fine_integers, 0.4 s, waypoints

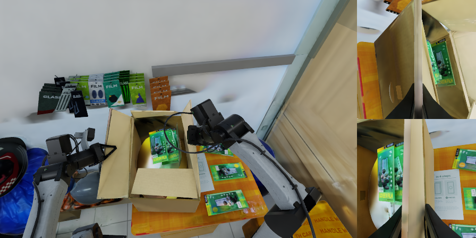R 323 -56 316, 49 31 -81, 15 -95 -27, 23. L 289 263 272, 68 -60 -42, -14 -67 73, 6. Camera -91 -9 873, 68 2 -74, 3 -100 1
32285,-5630,31555,-27261,-1101,-7591,2280,28950,26272,27235,21260,2266,9138,563

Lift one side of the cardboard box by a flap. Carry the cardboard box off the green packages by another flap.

32916,-5515,27827,-28139,-1209,-7710,0,28678,26265,23379,21288,2755,7977,0
